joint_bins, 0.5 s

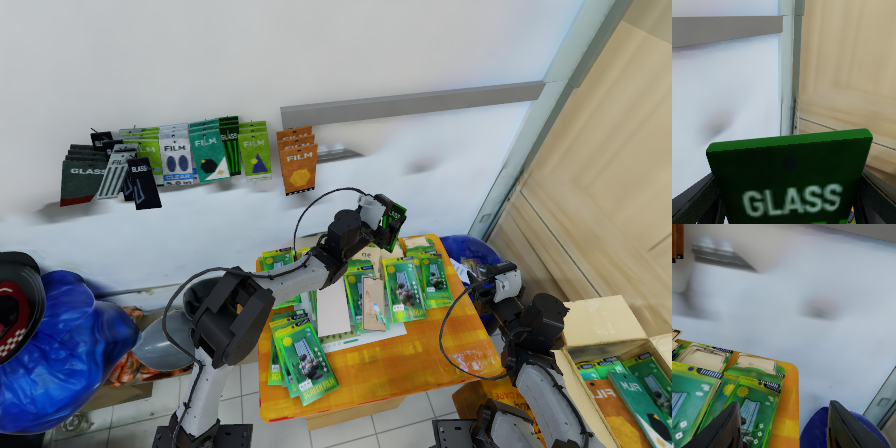R joints -20 54 16 26 -32 -18, 317 -332 192, 96 21 -17, 24 -95 19, 45. L joints -42 123 88 33 6 -2, 466 -129 245, 67 -74 -4, -74 -67 4, 66. Camera -84 39 869, 63 -3 -77, -2 -100 2

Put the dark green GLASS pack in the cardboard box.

144 174 138 170 117 148 119 118 147 155 119 134 126 157
